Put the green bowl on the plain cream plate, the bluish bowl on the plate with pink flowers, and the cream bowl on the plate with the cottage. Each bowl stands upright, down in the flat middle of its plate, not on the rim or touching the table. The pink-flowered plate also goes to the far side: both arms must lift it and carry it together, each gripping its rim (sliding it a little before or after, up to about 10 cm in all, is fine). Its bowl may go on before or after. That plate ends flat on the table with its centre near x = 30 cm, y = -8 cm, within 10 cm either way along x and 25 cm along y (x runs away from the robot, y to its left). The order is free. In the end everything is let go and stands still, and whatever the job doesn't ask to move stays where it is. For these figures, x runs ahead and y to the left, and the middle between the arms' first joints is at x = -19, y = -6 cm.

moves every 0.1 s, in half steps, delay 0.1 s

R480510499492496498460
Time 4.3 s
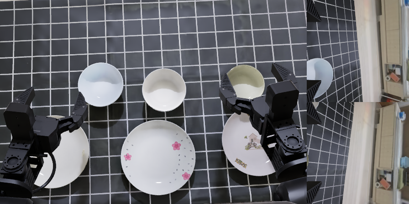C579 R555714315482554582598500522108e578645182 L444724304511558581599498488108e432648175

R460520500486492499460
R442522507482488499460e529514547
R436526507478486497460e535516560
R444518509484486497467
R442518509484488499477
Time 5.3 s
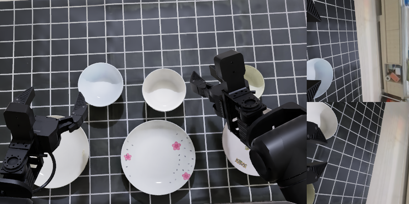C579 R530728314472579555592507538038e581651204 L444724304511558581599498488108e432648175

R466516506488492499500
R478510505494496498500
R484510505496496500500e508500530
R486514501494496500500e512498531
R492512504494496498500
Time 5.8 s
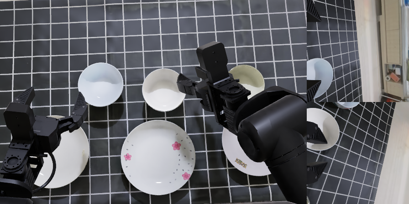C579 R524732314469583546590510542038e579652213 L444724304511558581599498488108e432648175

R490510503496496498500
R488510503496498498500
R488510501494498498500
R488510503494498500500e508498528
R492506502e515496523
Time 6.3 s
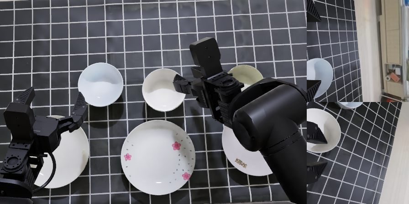C579 R521735314469586541589511544038e578652218 L444724304511558581599498488108e432648175

R502502504
hold
hold
hold
R498520502
R496538500
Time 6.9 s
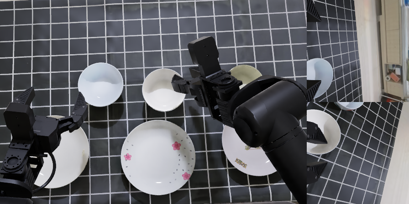C579 R520736315469586541589511544038e580652221 L444724304511558581599498488108e432648175

R496540494
R496532496
R496526498
R496522498e507498514
R496516498e511496515
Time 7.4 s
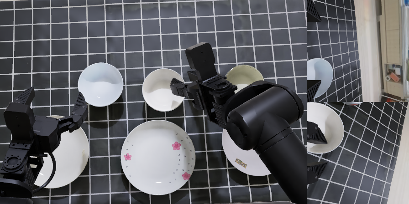C579 R520745314469586541589512544038e578652222 L444724304511558581599498488108e432648175

R502516502
R500516500
R498516498
R496512498
R496506500
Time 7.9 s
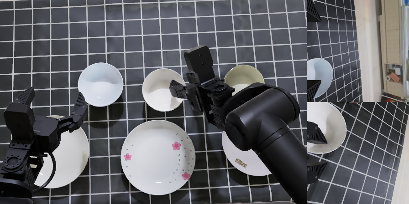C579 R520748314469586541589511544038e579652224 L444724304511558581599498488108e432648175

hold
hold
hold
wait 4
R500500500500498500461
R500498500500498500461
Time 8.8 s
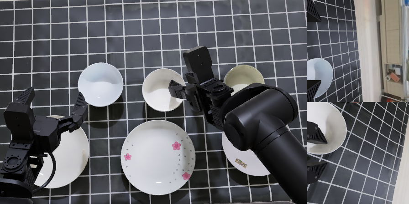C579 R519749314469586541589511544033e578652224 L444724304511558581599498488108e432648175

R504500500500500498472
R502500500500500500491
R500500500500500500494
R500500500500500500494
R502490500500500500494
R504480498
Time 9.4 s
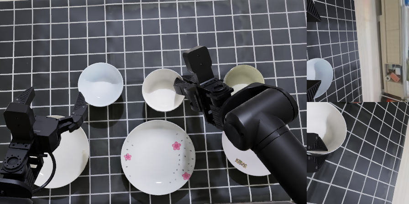C579 R519749314469586540589511545006e580652224 L444724304511558581599498488108e432648175

R512468495
R520462491
R539462482
R551464473
R553470473
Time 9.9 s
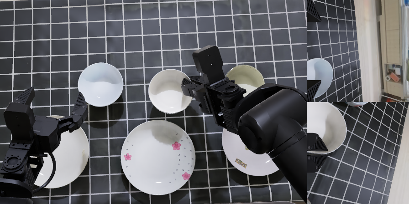C579 R527740310469586540589511545006e587650219 L444724304511558581599498488108e432648175

R555476471
R558478469
R560482467
R558482467
R562486467
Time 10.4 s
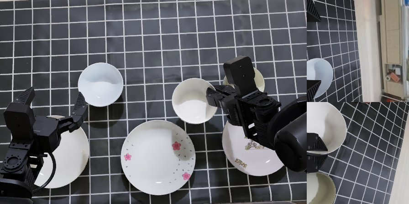C579 R539735303469586540589511545006e598645211 L444724304511558581599498488108e432648175

R562488467
R562490467
R562492465
R562494465
R562496465
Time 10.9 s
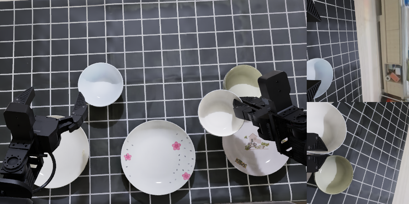C579 R555733295469586540589511544006e609636202 L444724304511558581599498488108e432648175

R564496464
R564498464
R558502467
R550504469
R545506474
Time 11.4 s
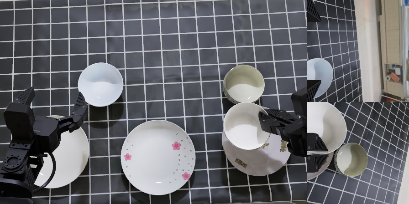C579 R570732287469586541589511545006e617627195 L444724304511558581599498488108e432648175

R537504480
R531502484
R518500491
R514504493
R512506495
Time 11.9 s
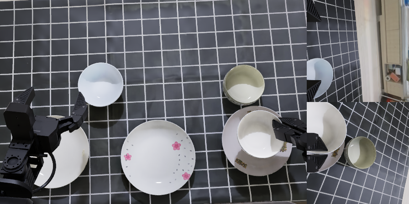C579 R577733283469586540589511544006e619623192 L444724304511558581599498488108e432648175

R516508493
R512506495
R512506495
R512504495
R510504495
